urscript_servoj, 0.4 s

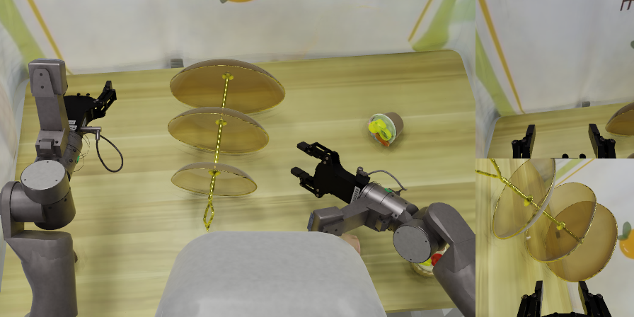R joints -2 44 -20 -101 -29 -17 13, 481 -133 113, 72 66 -22, 44 -19 88, 47. L joints -11 10 0 -116 -11 52 -3, 577 241 242, 95 -12 -28, -12 -99 2, 70. Camera -79 27 1047, 52 -4 -85, -7 -100 0
servoj([-0.0288, 0.7703, -0.3518, -1.7687, -0.4978, -0.2881, 0.2193]) # right
rq_move(85) # right
servoj([-0.1851, 0.1760, -0.0023, -2.0182, -0.1870, 0.9154, -0.0511]) # left
rq_move(0) # left

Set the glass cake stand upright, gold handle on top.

servoj([0.1222, 0.7901, -0.4284, -1.6672, -0.6756, -0.4942, 0.1933]) # right
rq_move(90) # right
